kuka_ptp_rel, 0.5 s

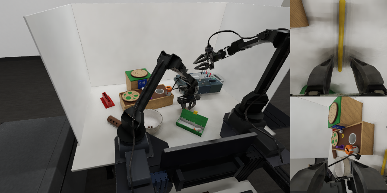R joints -13 1 28 66 78 -40, 361 -177 288, 18 88 -45, 13 -47 -87, 41. L joints -59 42 -4 3 49 -62, 259 -116 21, 5 -2 -100, 1 -100 2, 37. Camera -402 323 664, 79 -17 -59, -21 -98 0

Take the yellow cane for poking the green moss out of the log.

R: PTP_REL {A1 0.05, A2 0.00, A3 0.00, A4 0.00, A5 0.00, A6 0.00}
R: GRIP(39.6)
L: PTP_REL {A1 0.06, A2 0.05, A3 -0.01, A4 0.00, A5 -0.03, A6 0.07}
L: GRIP(36.2)
